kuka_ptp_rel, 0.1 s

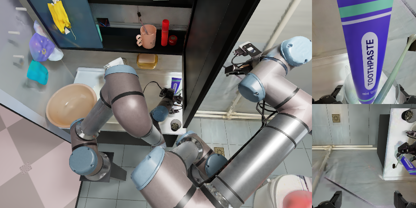R joints 45 -126 110 -93 -70 -40, 375 -367 419, 45 2 -89, 2 100 3, 88. L joints 21 -52 128 -214 -51 151, 486 -126 62, 79 -30 -53, -36 -93 -1, 88. Camera -97 -14 994, 46 0 -89, 5 -100 2

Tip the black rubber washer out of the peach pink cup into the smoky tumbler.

L: PTP_REL {A1 -0.90, A2 -1.77, A3 1.52, A4 0.76, A5 0.64, A6 -0.80}
